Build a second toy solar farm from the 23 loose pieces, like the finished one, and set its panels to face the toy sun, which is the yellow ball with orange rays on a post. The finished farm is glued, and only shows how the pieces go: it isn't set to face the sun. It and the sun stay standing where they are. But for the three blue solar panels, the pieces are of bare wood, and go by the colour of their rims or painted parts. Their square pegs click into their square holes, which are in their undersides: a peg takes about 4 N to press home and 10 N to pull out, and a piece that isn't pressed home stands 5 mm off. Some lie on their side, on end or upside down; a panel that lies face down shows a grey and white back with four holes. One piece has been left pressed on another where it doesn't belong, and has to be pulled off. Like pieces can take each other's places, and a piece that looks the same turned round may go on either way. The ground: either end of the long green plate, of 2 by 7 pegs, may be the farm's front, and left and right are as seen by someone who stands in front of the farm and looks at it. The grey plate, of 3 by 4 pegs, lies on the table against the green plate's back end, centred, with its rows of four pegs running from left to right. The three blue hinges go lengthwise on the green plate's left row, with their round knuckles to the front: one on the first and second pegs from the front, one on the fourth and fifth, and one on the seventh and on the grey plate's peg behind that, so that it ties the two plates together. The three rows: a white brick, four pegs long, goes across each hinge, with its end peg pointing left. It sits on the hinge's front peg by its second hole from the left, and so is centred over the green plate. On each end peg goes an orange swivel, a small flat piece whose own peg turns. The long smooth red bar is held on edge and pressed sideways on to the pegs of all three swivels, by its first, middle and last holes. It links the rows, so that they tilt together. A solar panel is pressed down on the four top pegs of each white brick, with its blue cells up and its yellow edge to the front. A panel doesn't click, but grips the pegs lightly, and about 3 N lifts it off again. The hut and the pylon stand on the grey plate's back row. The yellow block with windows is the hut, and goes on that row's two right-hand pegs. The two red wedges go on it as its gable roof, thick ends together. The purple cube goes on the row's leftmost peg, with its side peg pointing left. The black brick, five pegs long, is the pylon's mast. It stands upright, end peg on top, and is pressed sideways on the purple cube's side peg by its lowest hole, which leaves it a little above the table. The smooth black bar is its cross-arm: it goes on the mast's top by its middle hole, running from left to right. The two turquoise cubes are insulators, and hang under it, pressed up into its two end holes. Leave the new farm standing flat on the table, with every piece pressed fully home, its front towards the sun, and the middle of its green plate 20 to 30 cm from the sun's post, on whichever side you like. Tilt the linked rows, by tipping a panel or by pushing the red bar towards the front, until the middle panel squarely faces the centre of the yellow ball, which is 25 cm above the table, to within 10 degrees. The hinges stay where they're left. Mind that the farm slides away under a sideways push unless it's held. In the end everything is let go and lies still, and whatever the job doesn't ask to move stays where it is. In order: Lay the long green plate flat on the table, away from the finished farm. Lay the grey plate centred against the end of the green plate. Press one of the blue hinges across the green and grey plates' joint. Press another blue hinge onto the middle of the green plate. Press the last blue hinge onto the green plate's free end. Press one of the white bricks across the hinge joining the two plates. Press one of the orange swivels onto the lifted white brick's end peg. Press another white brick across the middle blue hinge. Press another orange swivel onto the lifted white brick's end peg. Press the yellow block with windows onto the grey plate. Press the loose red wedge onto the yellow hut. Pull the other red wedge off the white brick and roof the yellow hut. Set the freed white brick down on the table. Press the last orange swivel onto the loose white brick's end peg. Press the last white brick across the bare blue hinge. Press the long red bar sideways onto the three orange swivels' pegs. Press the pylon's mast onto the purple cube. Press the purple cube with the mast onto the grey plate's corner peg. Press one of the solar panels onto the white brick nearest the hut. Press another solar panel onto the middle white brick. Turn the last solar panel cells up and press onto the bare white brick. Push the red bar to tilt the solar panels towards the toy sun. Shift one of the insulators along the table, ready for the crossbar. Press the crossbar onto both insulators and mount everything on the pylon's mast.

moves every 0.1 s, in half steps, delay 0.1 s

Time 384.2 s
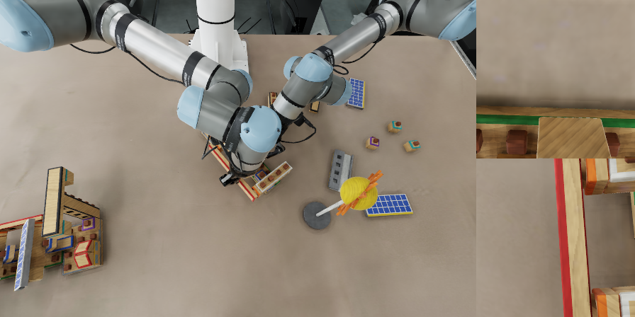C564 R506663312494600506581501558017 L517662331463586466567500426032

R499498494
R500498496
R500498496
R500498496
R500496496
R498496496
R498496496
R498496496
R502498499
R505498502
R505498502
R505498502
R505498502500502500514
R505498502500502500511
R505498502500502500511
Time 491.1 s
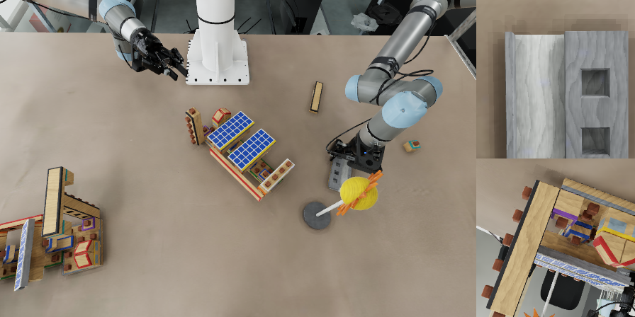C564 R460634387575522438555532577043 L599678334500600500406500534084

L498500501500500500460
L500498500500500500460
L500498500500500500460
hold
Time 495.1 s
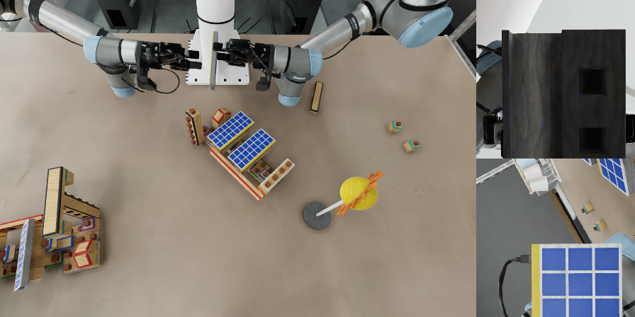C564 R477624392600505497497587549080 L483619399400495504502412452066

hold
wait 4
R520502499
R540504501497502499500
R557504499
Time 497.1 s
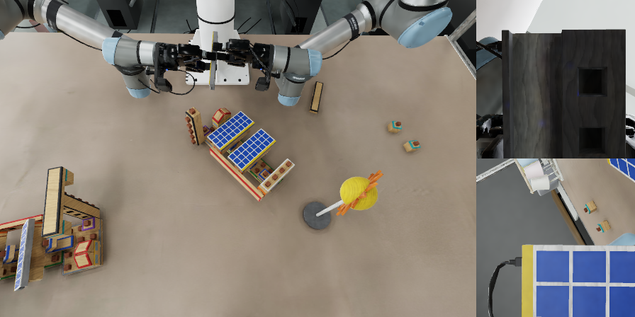C564 R489625392600505496497588548080 L483620399400495504502412452066

hold
R497500499502500499460
R497500499502500499460
R497500499502500499460
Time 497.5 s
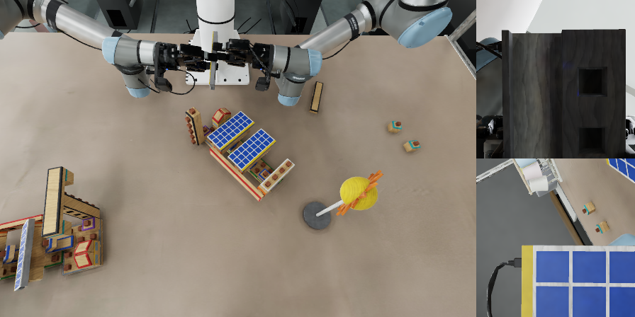C564 R489624392600505496497588548067 L483620399400495504502412452066

R497500499500500500460
hold
hold
hold
L502500499500498500514
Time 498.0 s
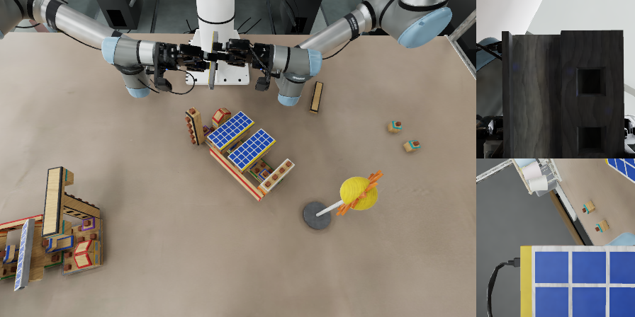C564 R489624392600505496497587549067 L483620399400495504502412452066

L502500499500498500511
L502500499500498500511
L500500500500500500511
L522502500500500500509
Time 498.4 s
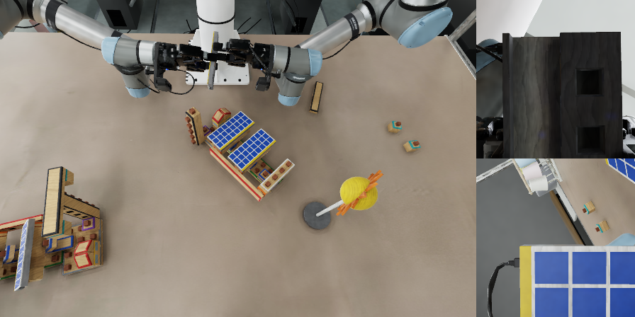C564 R489624392600505496497587549067 L483620399400495504502412452073

L545502501
L571504500
L592504498
L598508496498496481500
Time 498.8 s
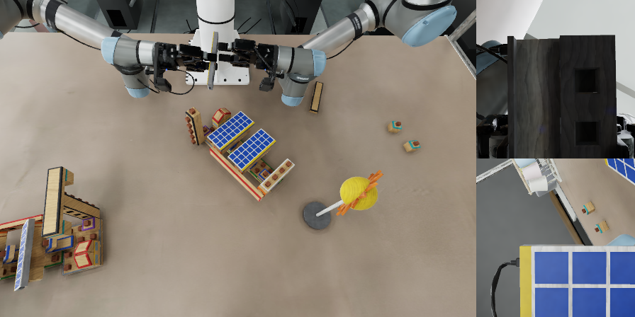C564 R489625392600505496497588548067 L488620399400496504502412452077

L598512491492492464500
R514500482498500505490 L617526484485486432500
R525500464497500512490 L637536477479482406500
R547502427496502529490 L663548469480482383500
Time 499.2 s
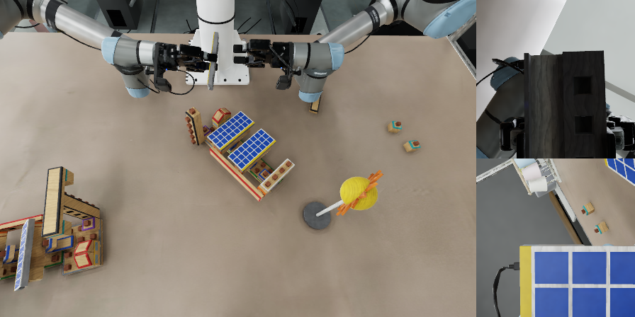C564 R489625392600506496496588548067 L500622398400509500492411455077

R565504394493504545490 L684554463480484370500
R584510360493506565490 L700558460486488363500
R597516336493508579490 L711560459491490360500
R604522319495510591490 L720560459498494361500
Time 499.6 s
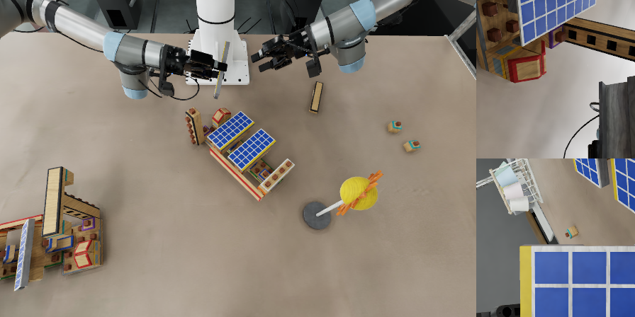C564 R497626381597523495482587545067 L518628393417555491453422460077

R606526310498512598490 L728562458505496362500
R607534305503514605490 L727558460514496371500
R605538306507516607490 L725556461519498378500
R603546307515520610490 L704548467522496397500
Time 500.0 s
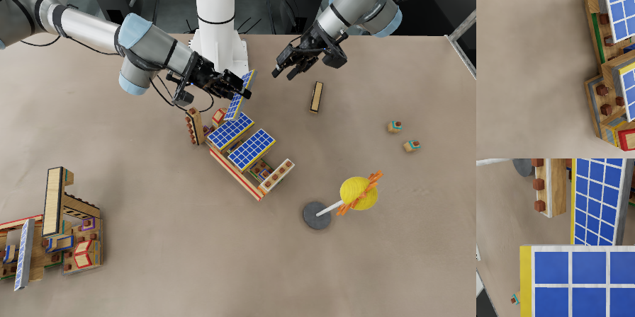C564 R511630358580559490451575545067 L541636388455589489421455459077

R600554310519524610490 L679538472521496415500
R596566319526528610490 L639526480519498438500
R591574328528532606490 L602518487515498457500
R574580358529532593490 L565512491509498473500
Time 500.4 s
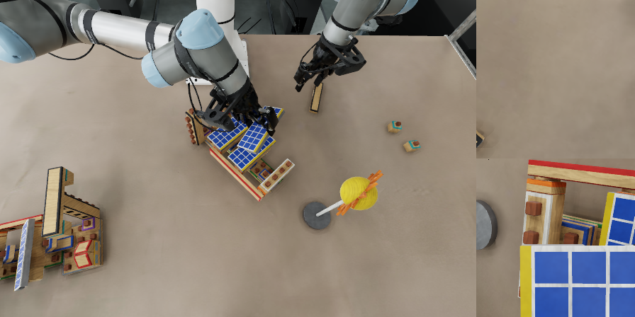C564 R524638335545589489428543555067 L563641384491600497411490455077

R559582386527532580490 L538506495507498486500
R538580422521526563490 L519504498503500492500
R522578449518522547490 L510502498
R510568471512514530490 L504502500
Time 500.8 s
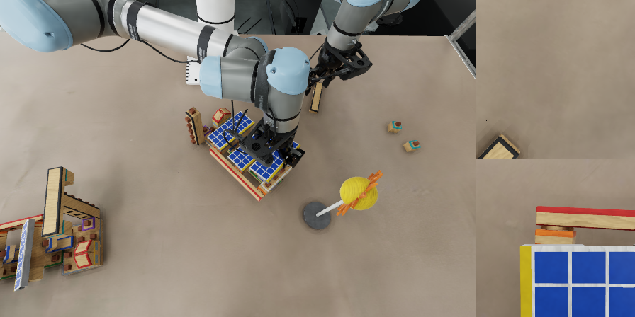C564 R532648320510599496427510567067 L569642384499600500411499455077

R504558485507508519490
R501540493504506509490
R501526497
R503514501
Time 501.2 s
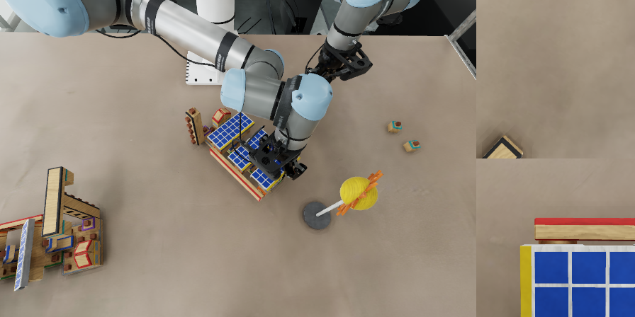C564 R533655317500600500429500571067 L569642384500600500411500455077

R504508503
R504504503
R504502503
hold
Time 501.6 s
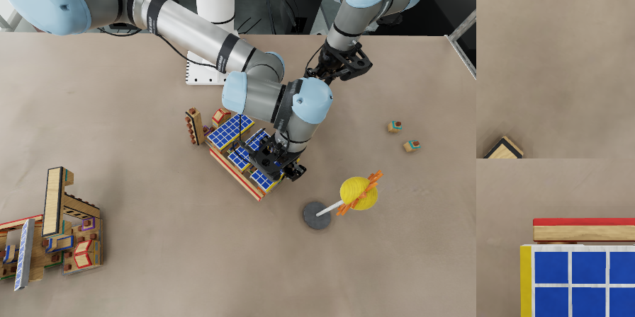C564 R533657317500600500430500571067 L569642384500600500411500455077

hold
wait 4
R498502501502500499490
R498506501505500496490
R498506501505500496490
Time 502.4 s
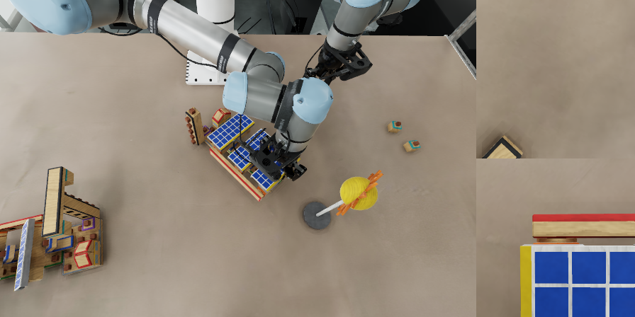C564 R533657318500600501430499571067 L569642384500600500411500455077

R497508499
R491512495
R490512494
R493512494
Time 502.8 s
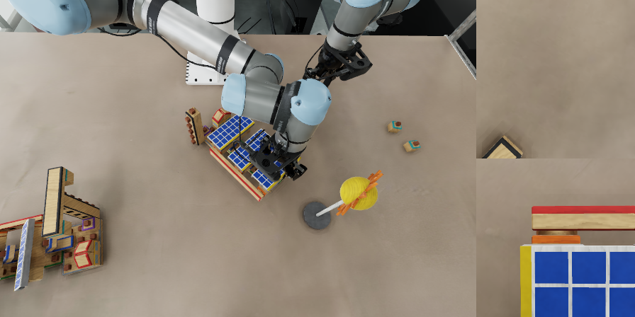C564 R534657319502600502430500571067 L569642384500600500411500455077

R493510494
R493510494
R493508494
R493508494
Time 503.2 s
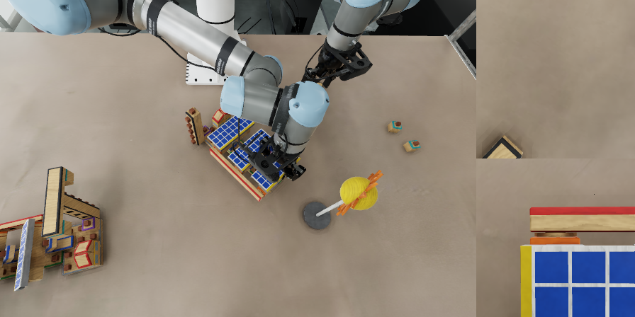C564 R534658318502600503430500571067 L569642384500600500411500455077

R500500500
hold
hold
hold
R499498498
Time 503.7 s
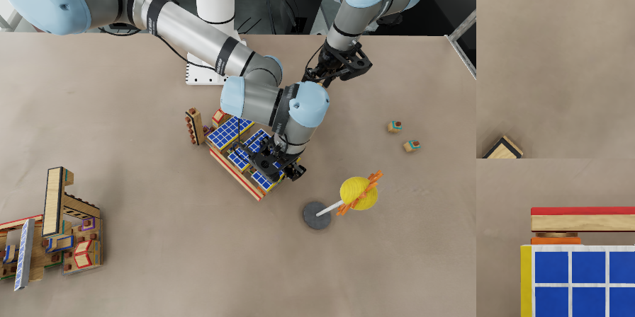C564 R534658318502600503430500571067 L569642384500600500411500455077

R498498496
R498496496
R496494495
R496494495
R497494495
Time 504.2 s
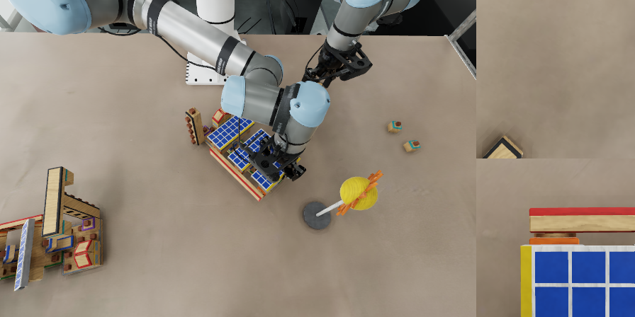C564 R534658318501600503430499571067 L569642384500600500411500455077

R496496495
R495500494
R495500494
R495502494
R495502494
R496502495
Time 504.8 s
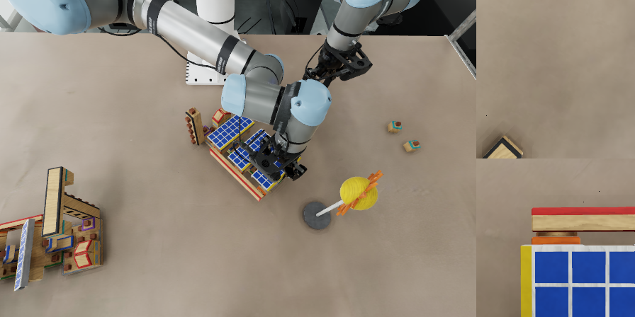C564 R534657318502600503430499571067 L569642384500600500411500455077

R496502497
hold
hold
hold
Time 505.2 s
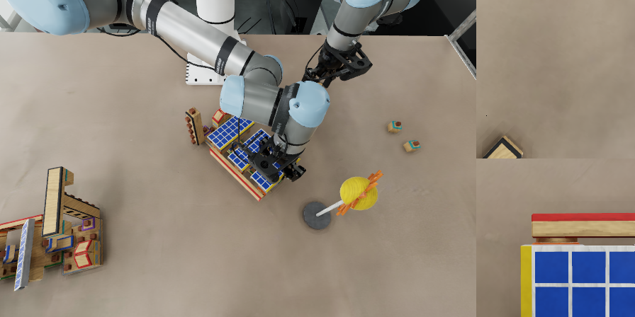C564 R533657318502600502430499571067 L569642384500600500411500455077

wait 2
R504498503
R504498503
R504500503
R504500503
R504502503
R504504503
R504504503
R503506501
R503506501
R502506499
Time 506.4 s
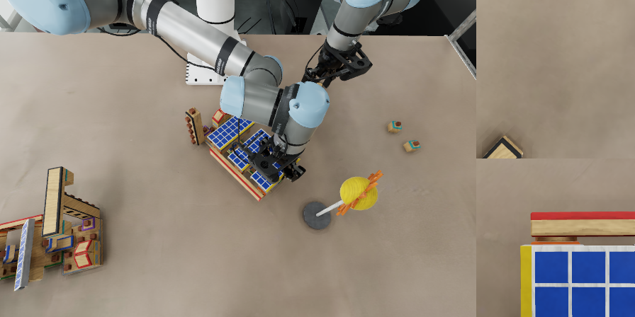C564 R533658318502600502430499571067 L569642384500600500411500455077

R502504499
R500504500
hold
hold
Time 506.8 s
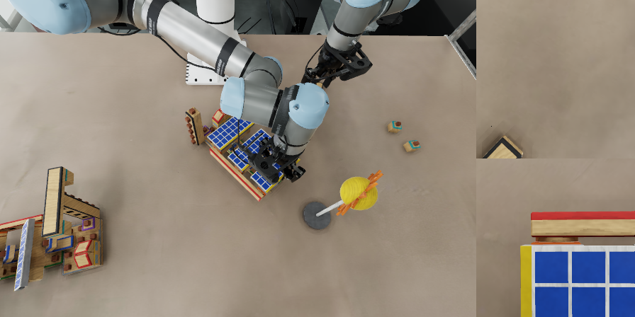C564 R533658318502600502430499571067 L569642384500600500411500455077

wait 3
R500504500
R498506501
R498506501
R498506501
R498506501
R498506501
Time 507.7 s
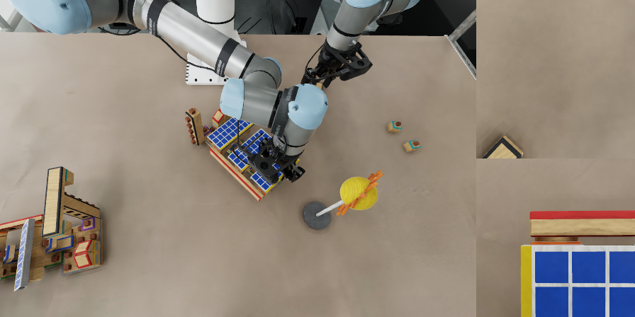C564 R533659318502600502430499571067 L569642384500600500411500455077

R498508501
R498508501
R498508501
R498508501
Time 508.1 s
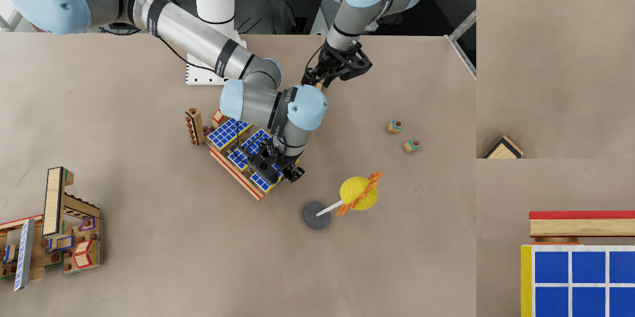C564 R533660318502600502430500571067 L569642384500600500411500455077

R498506501
R498506501
R498504501
hold
